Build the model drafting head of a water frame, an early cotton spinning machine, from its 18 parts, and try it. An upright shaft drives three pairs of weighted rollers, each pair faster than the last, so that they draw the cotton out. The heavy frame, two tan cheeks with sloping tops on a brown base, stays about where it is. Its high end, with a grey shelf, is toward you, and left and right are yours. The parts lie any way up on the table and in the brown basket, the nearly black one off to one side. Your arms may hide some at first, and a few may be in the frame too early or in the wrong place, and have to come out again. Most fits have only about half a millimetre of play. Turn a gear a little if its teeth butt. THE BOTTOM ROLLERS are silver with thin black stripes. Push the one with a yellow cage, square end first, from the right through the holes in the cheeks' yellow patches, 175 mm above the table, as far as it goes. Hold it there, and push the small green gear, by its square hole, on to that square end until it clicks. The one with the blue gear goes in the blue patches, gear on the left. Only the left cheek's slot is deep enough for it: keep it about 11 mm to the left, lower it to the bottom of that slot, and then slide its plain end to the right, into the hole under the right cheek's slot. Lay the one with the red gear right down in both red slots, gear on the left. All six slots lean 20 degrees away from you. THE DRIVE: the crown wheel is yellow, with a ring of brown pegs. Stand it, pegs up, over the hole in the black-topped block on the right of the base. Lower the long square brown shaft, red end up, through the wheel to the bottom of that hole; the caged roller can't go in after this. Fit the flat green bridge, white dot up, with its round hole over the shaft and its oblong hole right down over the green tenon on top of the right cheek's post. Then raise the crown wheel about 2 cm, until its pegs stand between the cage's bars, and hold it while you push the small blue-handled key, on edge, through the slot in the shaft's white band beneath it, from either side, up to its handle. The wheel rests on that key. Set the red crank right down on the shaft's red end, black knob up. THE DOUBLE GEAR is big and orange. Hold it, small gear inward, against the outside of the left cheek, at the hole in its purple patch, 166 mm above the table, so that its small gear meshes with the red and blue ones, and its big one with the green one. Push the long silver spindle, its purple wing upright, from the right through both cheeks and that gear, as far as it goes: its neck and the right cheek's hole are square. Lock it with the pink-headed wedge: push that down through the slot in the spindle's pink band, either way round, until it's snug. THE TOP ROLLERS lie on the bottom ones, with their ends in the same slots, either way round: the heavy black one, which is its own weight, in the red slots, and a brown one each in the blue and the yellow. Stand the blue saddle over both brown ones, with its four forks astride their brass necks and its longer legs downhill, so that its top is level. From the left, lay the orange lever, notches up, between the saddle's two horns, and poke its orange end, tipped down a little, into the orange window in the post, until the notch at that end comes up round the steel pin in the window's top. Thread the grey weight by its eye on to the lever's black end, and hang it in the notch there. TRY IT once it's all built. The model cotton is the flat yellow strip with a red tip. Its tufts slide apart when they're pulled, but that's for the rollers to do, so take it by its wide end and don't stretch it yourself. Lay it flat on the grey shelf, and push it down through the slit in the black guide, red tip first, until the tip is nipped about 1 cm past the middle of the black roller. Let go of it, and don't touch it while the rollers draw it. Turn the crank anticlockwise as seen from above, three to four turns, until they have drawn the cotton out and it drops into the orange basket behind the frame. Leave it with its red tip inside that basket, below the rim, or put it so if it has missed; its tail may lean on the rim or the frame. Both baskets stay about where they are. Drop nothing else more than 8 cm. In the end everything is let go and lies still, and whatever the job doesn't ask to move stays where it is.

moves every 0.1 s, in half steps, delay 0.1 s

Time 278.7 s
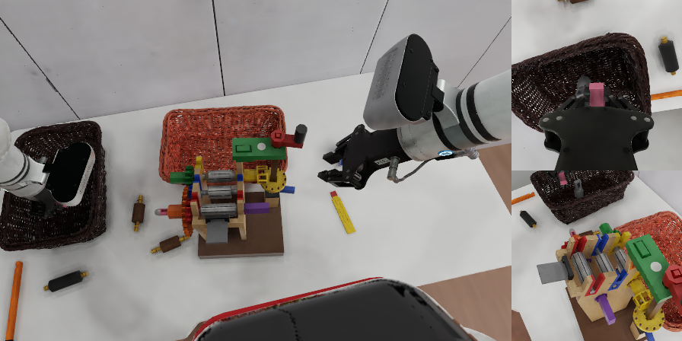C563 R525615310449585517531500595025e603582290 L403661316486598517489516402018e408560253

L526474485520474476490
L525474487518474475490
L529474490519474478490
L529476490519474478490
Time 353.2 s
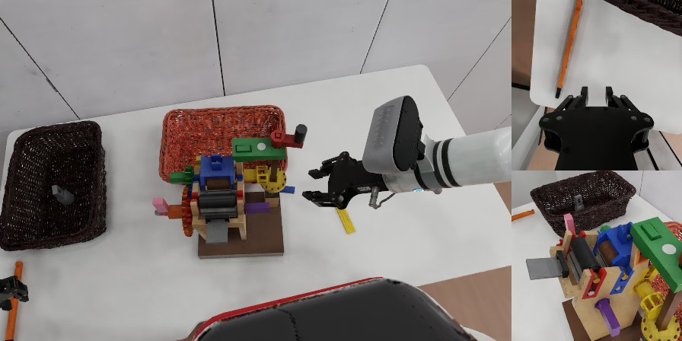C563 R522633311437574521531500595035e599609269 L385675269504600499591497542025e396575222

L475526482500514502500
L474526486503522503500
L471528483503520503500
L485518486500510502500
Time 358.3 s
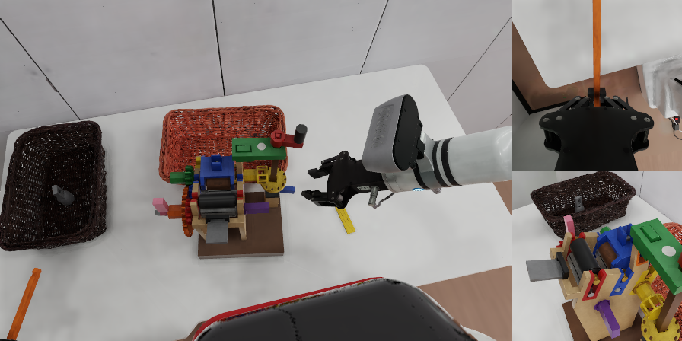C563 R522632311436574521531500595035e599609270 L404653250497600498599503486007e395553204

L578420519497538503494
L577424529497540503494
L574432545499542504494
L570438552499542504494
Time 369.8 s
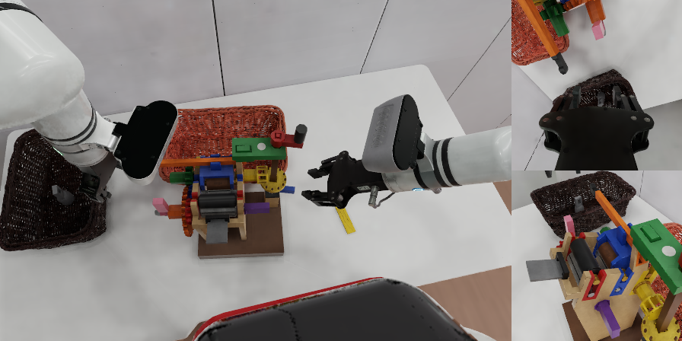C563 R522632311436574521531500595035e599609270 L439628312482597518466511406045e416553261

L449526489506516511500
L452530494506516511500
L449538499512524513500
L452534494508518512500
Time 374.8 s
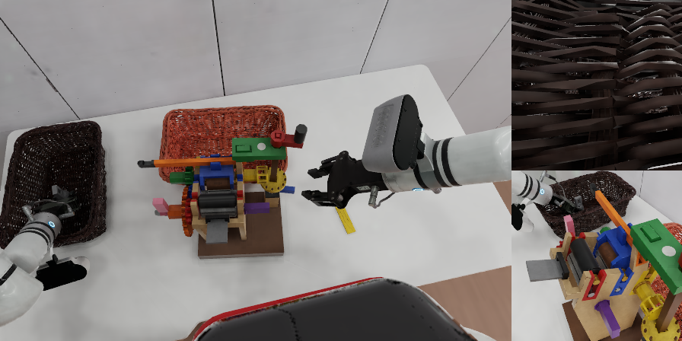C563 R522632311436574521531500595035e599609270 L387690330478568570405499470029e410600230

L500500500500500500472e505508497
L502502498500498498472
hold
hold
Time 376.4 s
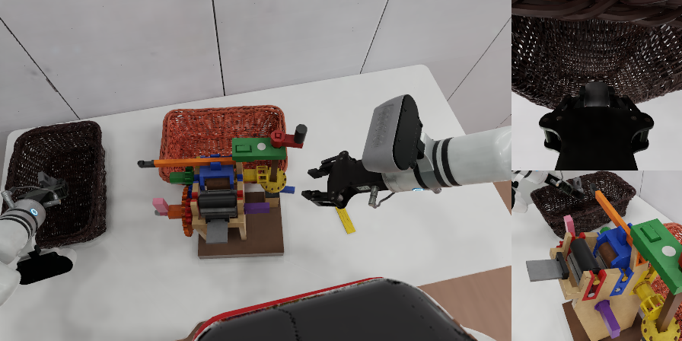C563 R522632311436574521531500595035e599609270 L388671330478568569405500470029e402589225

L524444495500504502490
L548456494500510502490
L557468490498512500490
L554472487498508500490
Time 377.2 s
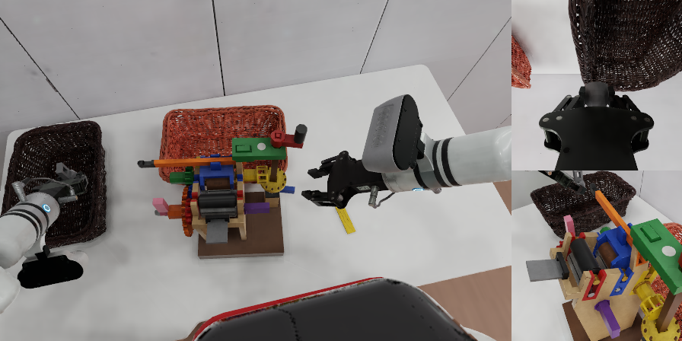C563 R522632311436574521531500595035e599609270 L409657326486570570402500480029e398582223

L569468495500512502490
L565470494500510500490
L569470495500510500490
L567472494500510500490
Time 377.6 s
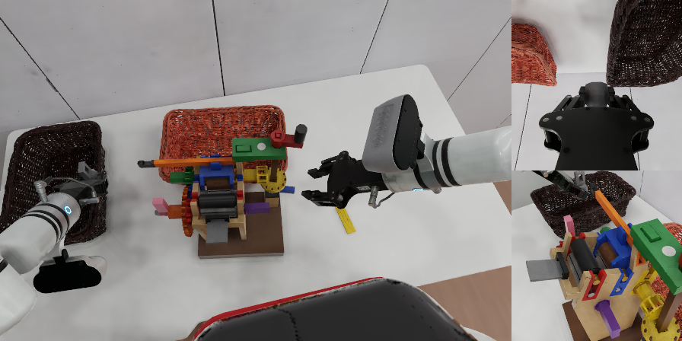C563 R522632311436574521531500595035e599609270 L423651324491570571401500488029e398580225

L568472497500510500490
L560476497500508500490
L551478499
L537484498500504500490
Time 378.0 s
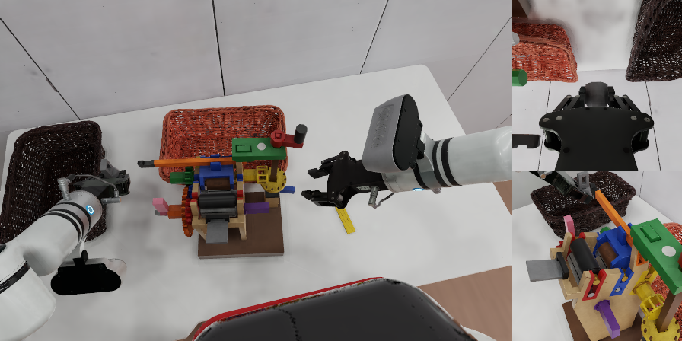C563 R522632311436574521531500595035e599609270 L433647323495570571400500492029e399580229

L531486499
L525490499500504500490
L524490501
L518492500
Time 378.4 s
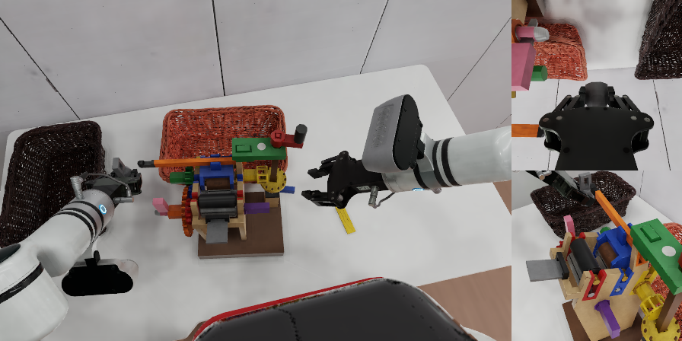C563 R522632311436574521531500595035e599609270 L439645322496571571400500495029e400581232

L518492500
L516494501
L516492501500504500490
L514492501
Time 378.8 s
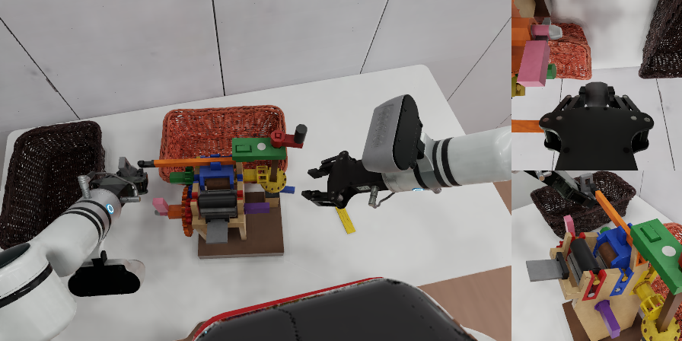C563 R522632311436574521531500595035e599609270 L443644322497571570400501495029e401581234

L507494504
L501496504
L502498502
hold
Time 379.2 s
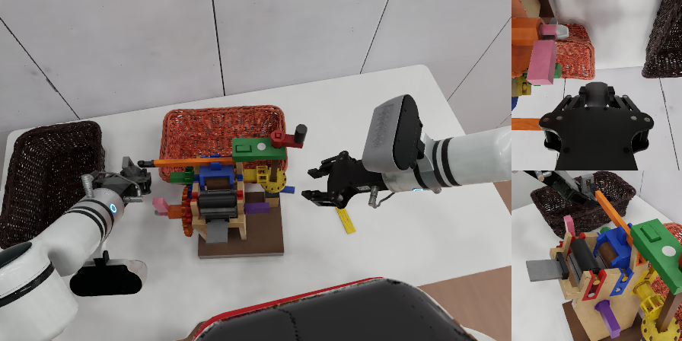C563 R522632311436574521531500595035e599609270 L444643322498571571400500496029e401581235

L500496502
L500496502
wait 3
L506498501502500502490
L512500503
L520502500502504500490
L514502501
L506502499
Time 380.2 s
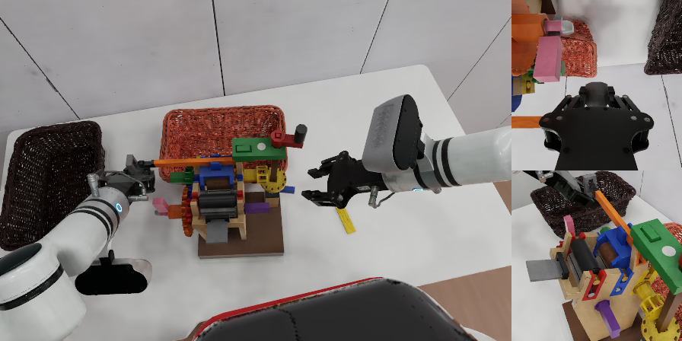C563 R522632311436574521531500595035e599609270 L446642323498569572400499497029e402582237

L502504498
L500504498
L500504498
L500504498
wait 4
L502498500
L504498501
L508498502
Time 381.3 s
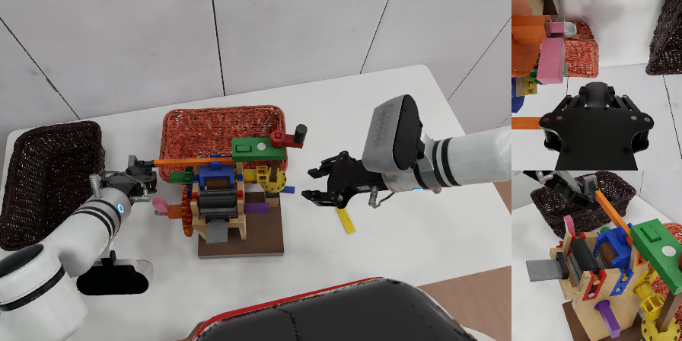C563 R522632311436574521531500595035e599609270 L446643323498570572400499497029e403582237

L512498501
L512498501
L512498501
L514498503
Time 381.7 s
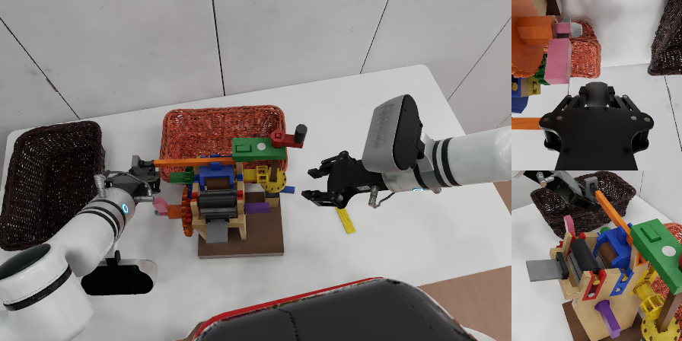C563 R522632311436574521531500595035e599609270 L448643323498570571400499497029e404583238

L516498501
L516498501
L514498501
L516496501
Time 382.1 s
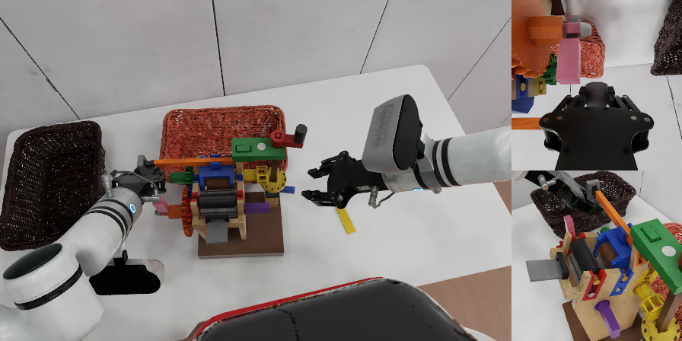C563 R522632311436574521531500595035e599609270 L450643323498570571400499497029e405584240

L516496501
L512498503
L506498501
hold
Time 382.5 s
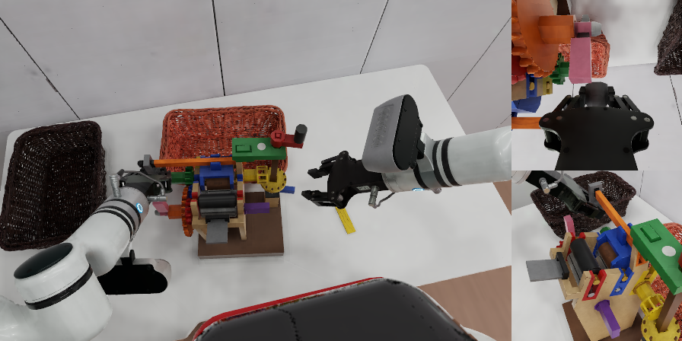C563 R522632311436574521531500595035e599609270 L452643323498570571400500498029e406585242

hold
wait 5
L498504500
L498508500
L498512500
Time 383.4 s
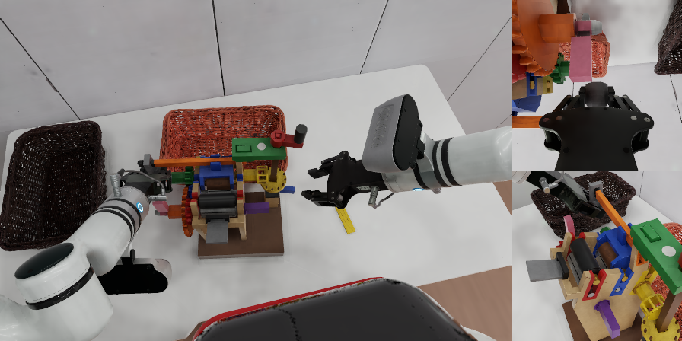C563 R522632311436574521531500595035e599609270 L452643323498570572400499498029e406585242

L498512500
L498508498
L498504498
hold
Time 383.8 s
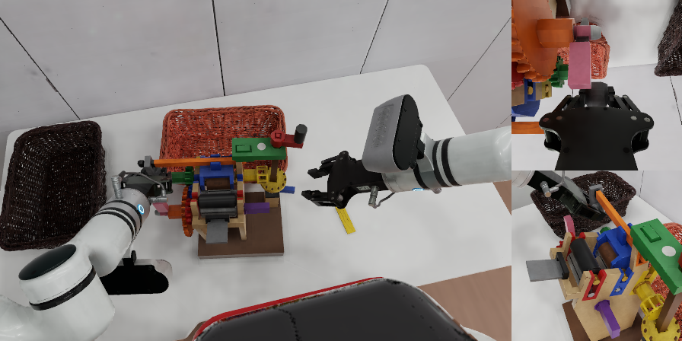C563 R522632311436574521531500595035e599609270 L452644323498570572400499498029e406586241

hold
L500502500498500500514
L500502500498500500514
L500500500500500500512
hold
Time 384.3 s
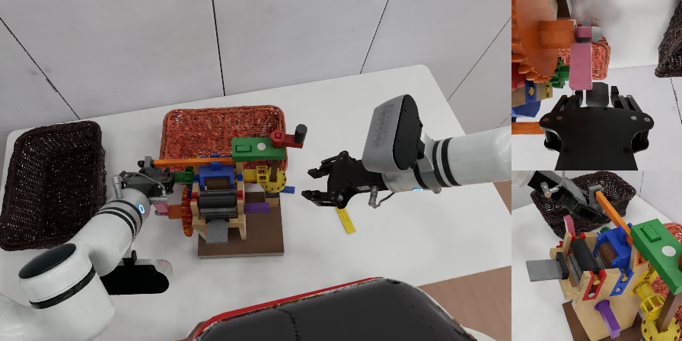C563 R522632311436574521531500595035e599609270 L452644323498570572400500498041e407586241

hold
L498504498
hold
L500486482
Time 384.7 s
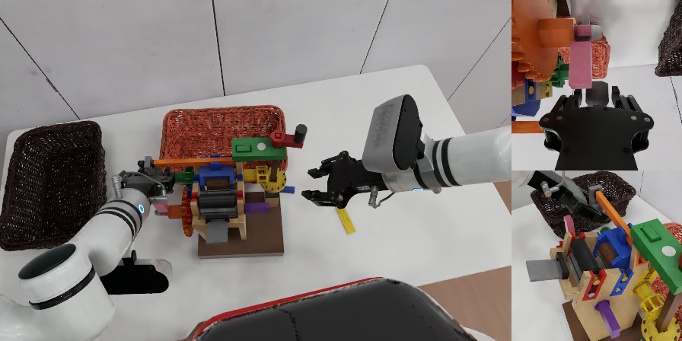C563 R522632311436574521531500595035e599609270 L452644323498570572400500498041e406586241

L501466466
L499474475
L497490493
hold
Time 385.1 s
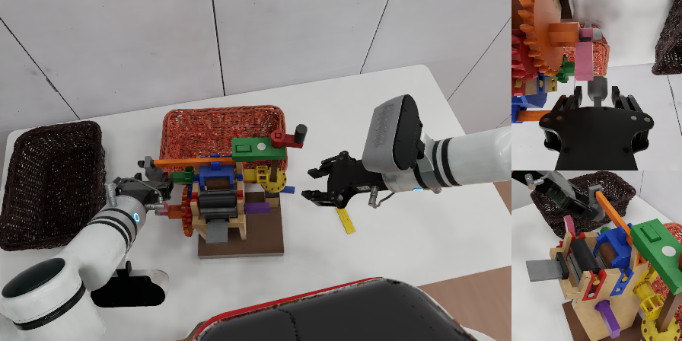C563 R522632311436574521531500595035e599610269 L453641319498570571400500498041e405584241

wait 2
R516528500497512495500 L494492490493496496500
R533554499492526490500 L491486477483490494500
R525542497492520492500 L493486484488492497500
R522540501493518492500 L496484483488492497500
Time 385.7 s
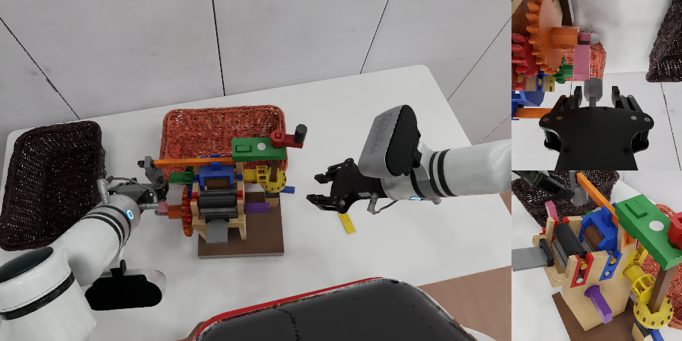C563 R526639311442578525542502591035e599612265 L451639316497575566400502493041e405580243

R529554506492524490500 L493482474483490494500
R524544503492518492500 L493484484489492495500
R524542501491520494500 L488480471485488495500
R531556499490526492500 L486474452477482491500
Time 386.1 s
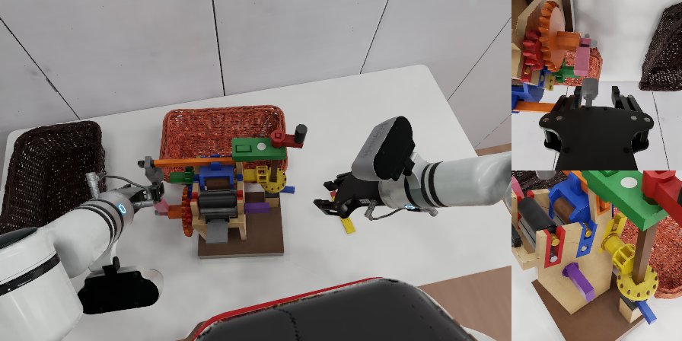C563 R531648313451582528555504584035e598615261 L450636310496583556401505484041e405575246

R523544497493520492500 L489478467485488495500
R524540495493520492500 L485478464484488497500
R531550490490526490500 L481472447477480493500
R525538491492518492500 L485478464485486495500
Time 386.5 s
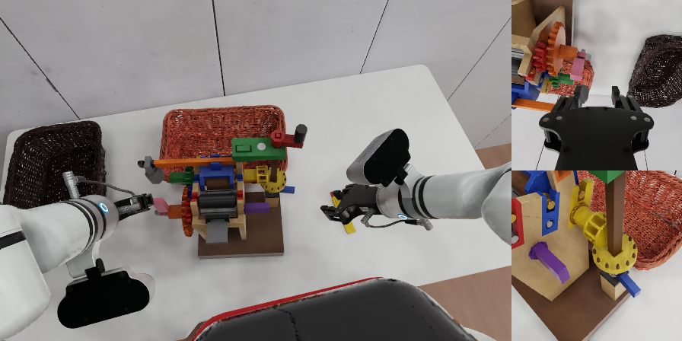C563 R537658312462587531569505572035e596618256 L447631300494590543404508472041e404568246

R524540493493520492500 L483478466487486495500
R532554495490528490500 L478472450481478492500
R524540493491518494500 L481478467487484495500
R523540497493518494500 L478480469487484495500
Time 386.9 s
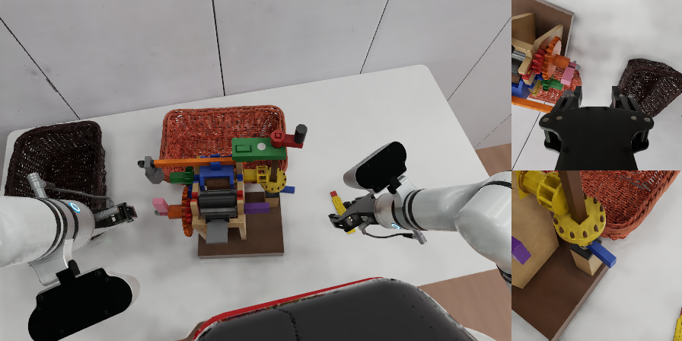C563 R542666310471591530578504562035e594620252 L444627293494594533409508460041e402562245

R531554499492526490500 L472474453483478494500
R524542495492520492500e507498497 L475480466489482495500
R521538497493518494500e512496503 L468482468493480496500
R533548501492522490500 L456480459492474492500
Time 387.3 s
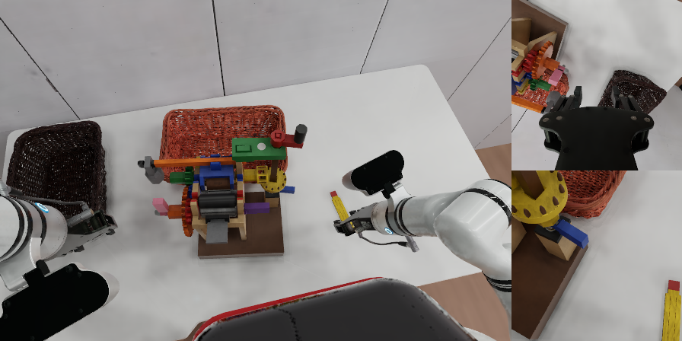C563 R547675310480593529587503549035e592621250 L439623285495597524415508448041e400558240

R529542498492520490500 L458486466493478494500
R521540497493518492500 L447498480503480497500
R527550498492524492500e507494514 L437504488513478495500
R526544495492520492500e518490520 L441508487511480496500
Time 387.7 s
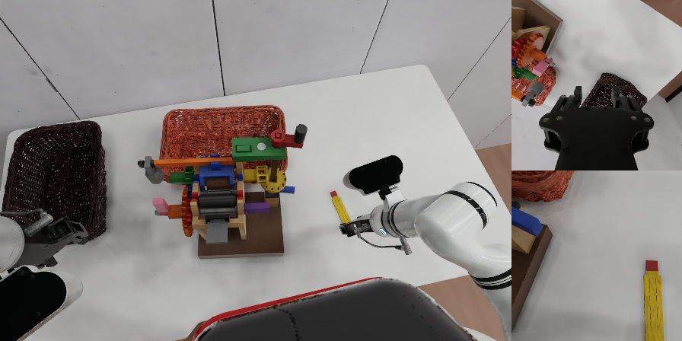C563 R553685309491596525594501533035e592621250 L429621281495596526424514436041e396558228

R516516503497504493500 L443520500517486496500
R503500505 L441524518528490494500
L456524505517490496500
Re521488515 L463526510520494494500
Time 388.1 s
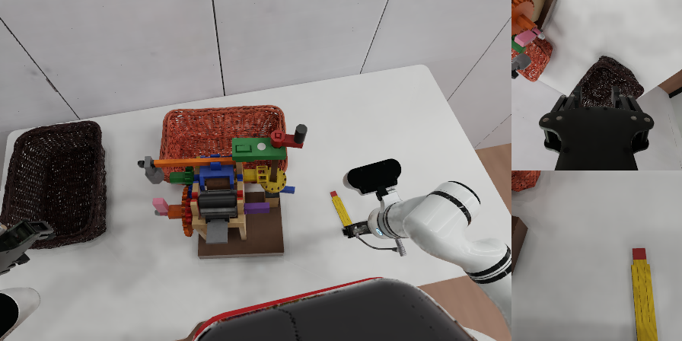C563 R555687310494597525595498531035e594619252 L418624283495592539430525433041e395565210

Re525486516 L461524528530498494500
R505500503 L468524513520494494500
L479522512518498494500
L478516524523502497500
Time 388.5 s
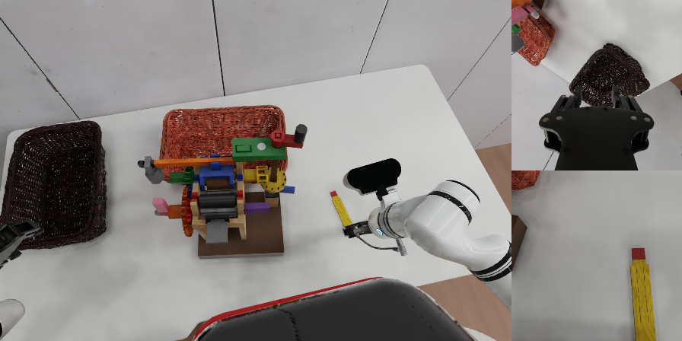C563 R555687310494597525595498532035e596618254 L413627288498584554429537440041e398576197

L475520519522498495500
Re516490512 L485514511513498495500
Re516488512 L488510510511498496500
L489508514513500499500
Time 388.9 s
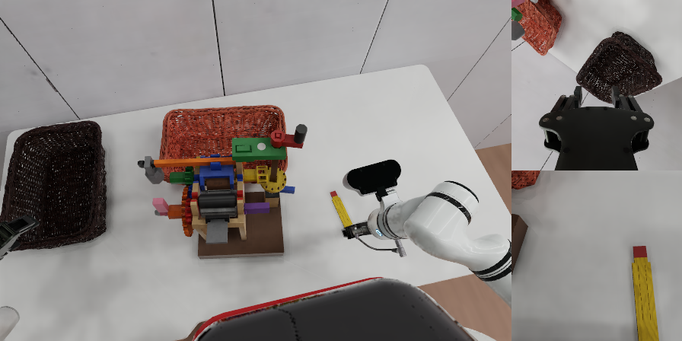C563 R555687310494597524595498531035e597617255 L409630291500577563430545445041e403584190

L489508512511500496500
L492508510511500496500
L492508510511500498500
L492510508509500498500
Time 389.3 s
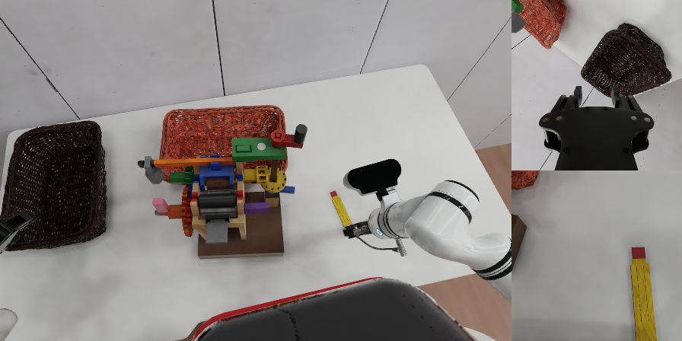C563 R555687310494597524595498531035e598617255 L407631293501572569429550449041e407589187

L492510508509500498500
L495506505505500497500
Re509494506
Re509494506
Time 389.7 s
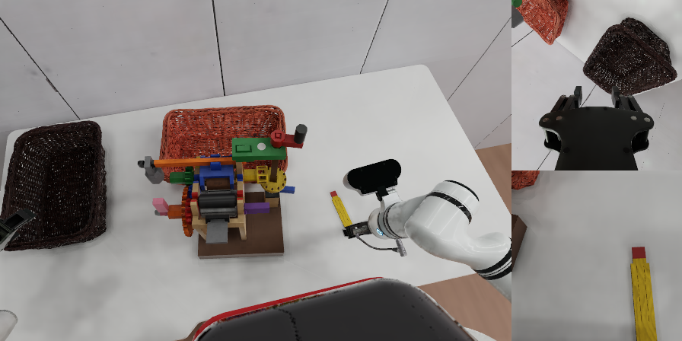C563 R555687309494597524595498531035e598617256 L406632294502570572430552451041e409591185

hold
hold
hold
R499516506
R498528510
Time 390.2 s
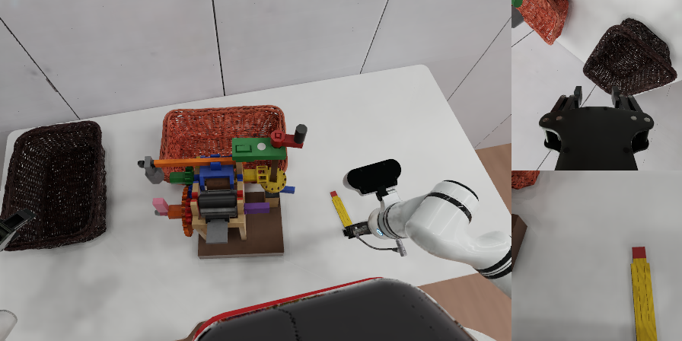C563 R555688310494597524595498531035e599616256 L406632294502570572430552451041e409591185

R496530507
R494522507
R497514503
R497512503
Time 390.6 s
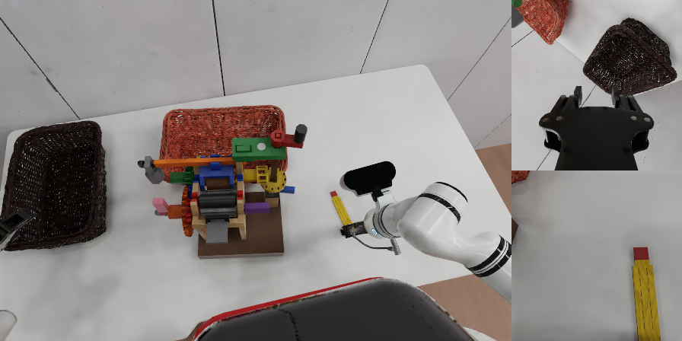C563 R555693312494597524595498531035e598617256 L406632294502570572430552451041e409591185

R497514503
R498514502
R495512503
R495514503e507494506
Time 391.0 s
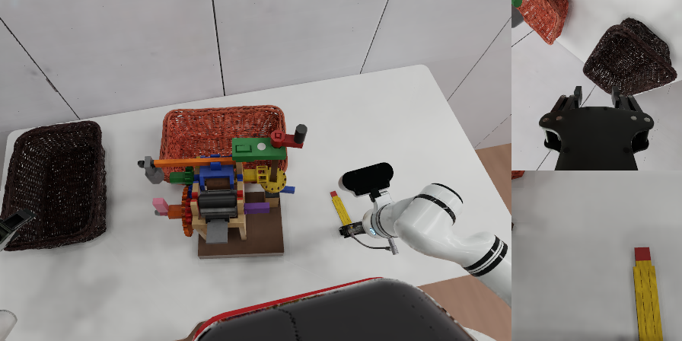C563 R555695312494597524595498531035e598617256 L406632294502570572430552451041e409591185

R498510502e509494506
R502504502502498500465
R502502500500500500465
R502502498500500500477
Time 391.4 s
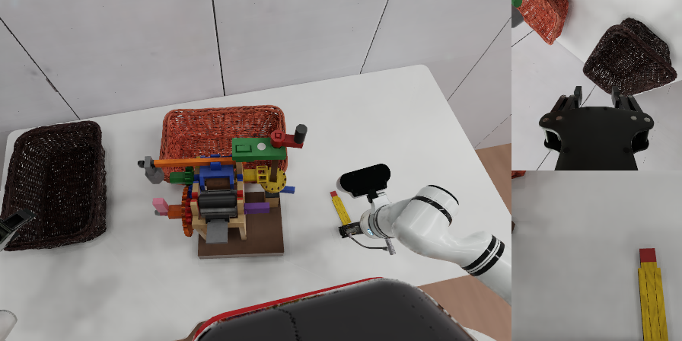C563 R554697313493597525595499531021e598616257 L406632294502570572430552451041e409591185

R502500498500500500481
R502500498500500500481
R500500500500500500481
R498500500
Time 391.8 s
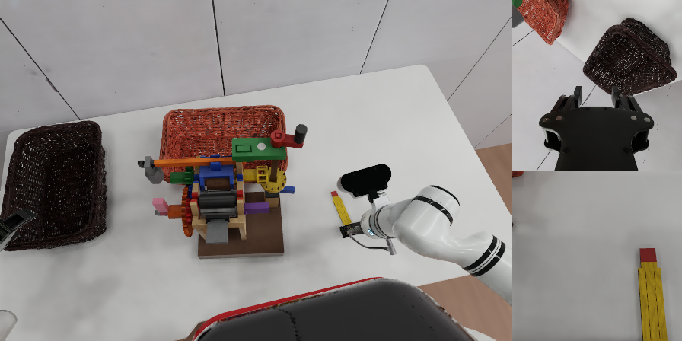C563 R554697313493597525595498531019e599616257 L406632294502570572430552451041e409591185

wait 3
R498474500
R498448498
R482422496
R470412485
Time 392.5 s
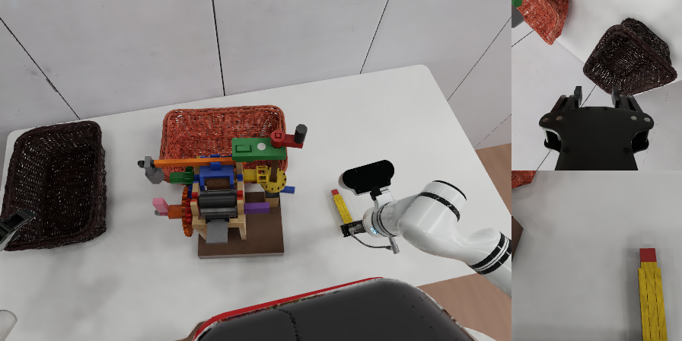C563 R553688311494597524595498531019e598615260 L406632294502570572430552451041e409591185

R449408479500500500490
R442408475498502500490
R434408473
R433408471498498502490
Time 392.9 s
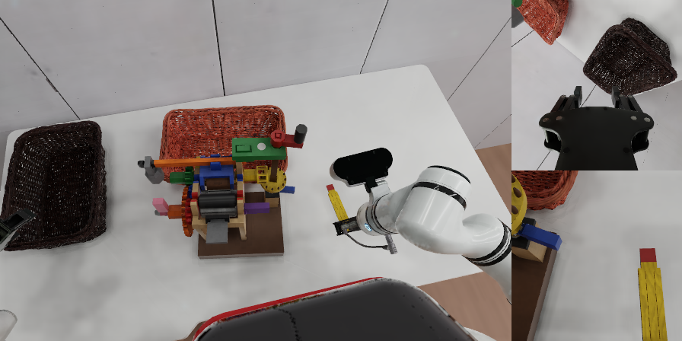C563 R544670306495597523596498529019e589613269 L406632294502570572430552451041e409591185

R431408468498500502490
R429410468498500502490
R426412465496498501490e447388619
R436408474499496496490e440376606
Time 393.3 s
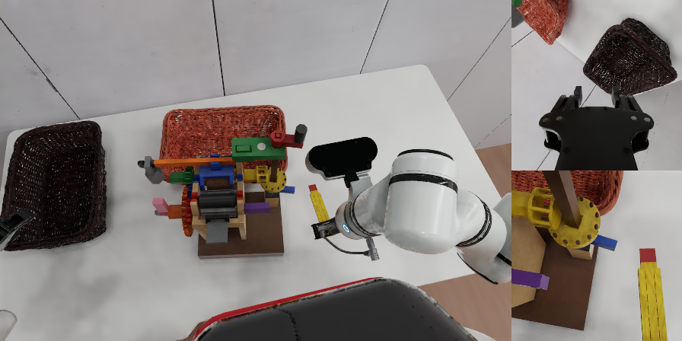C563 R530653297494598518597501525019e573604284 L406632294502570572430552451041e409591185

R432410475498498498490
R429416470497498497490
R424422463494504499490e408406525
R419424460492504498490
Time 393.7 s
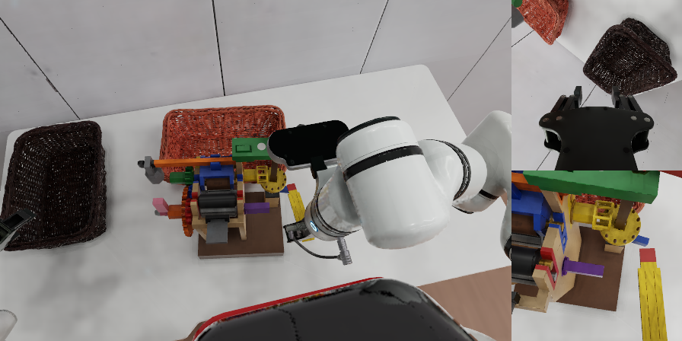C563 R517637291497599515598499522019e558585295 L406632294502570572430552451041e409591185

R424440463492504500490
R434456463492504500490
R441464462490506500490e453438492
R462478477494504501490e481444502
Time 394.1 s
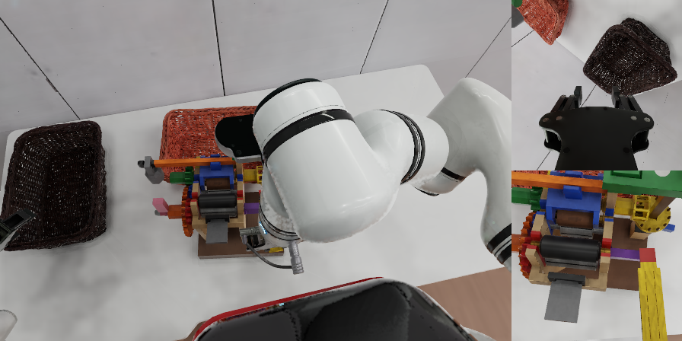C563 R505628284498600509598500518019e546574295 L406632294502570572430552451041e409591185

R459484481494506501490
R449486472490510498490
R440488464488508499490
R457490472492504500490e478460489
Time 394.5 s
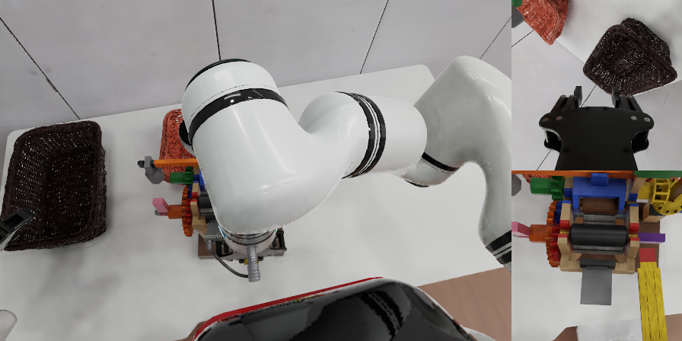C563 R495624278500600502599500511019e539565293 L406632294502570572430552451041e409591185

R466500478492504500490e489464494
R469502485494506501490
R474508486494506501490
R479508485494504501490
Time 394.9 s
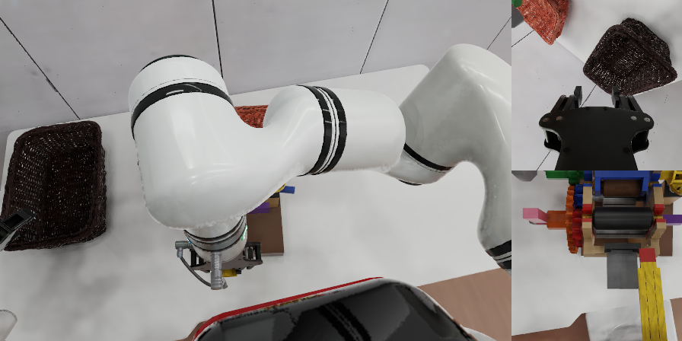C563 R489625275500600497600500508019e536561291 L406632294502570572430552451041e409591185

R484508490
R485506493496502499490e493486494
R485506493496504499490e495484495
R483500492
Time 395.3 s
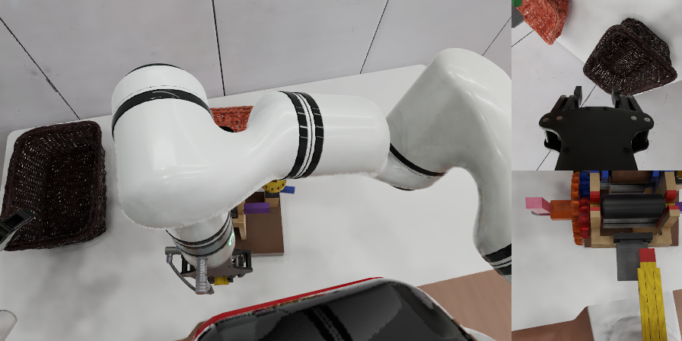C563 R486627273501600493600500505019e534560290 L406632294502570572430552451041e409591185

R485502493496502501490
R489504494
R495502497
R497500497
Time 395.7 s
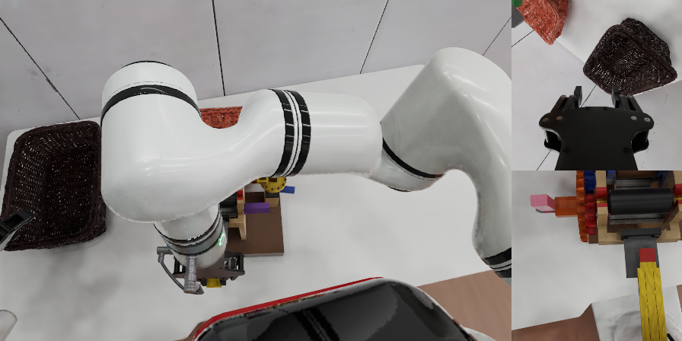C563 R485627272501600492600500504019e533559289 L406632294502570572430552451041e409591185

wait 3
R498504502
R499510506
R499510506
R501510506502500498490
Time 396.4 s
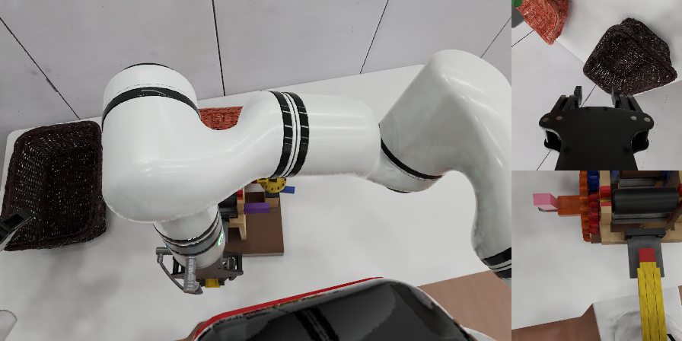C563 R484628273500600491600500505019e533560289 L406632294502570572430552451041e409591185

R500512508
R501512506
R501506504
hold
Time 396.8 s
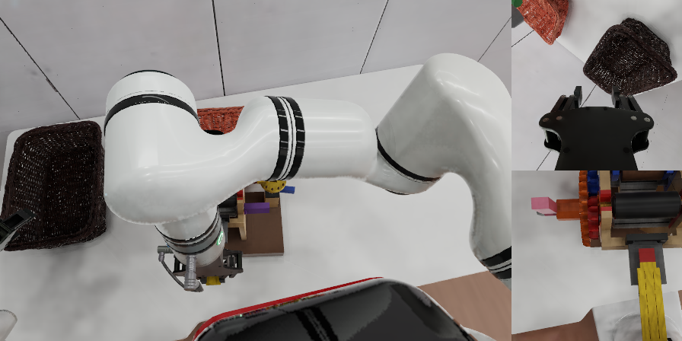C563 R484630274501600492600500505019e533561289 L406632294502570572430552451041e409591185

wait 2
R501504506
R502506511
R501506515
R499506514
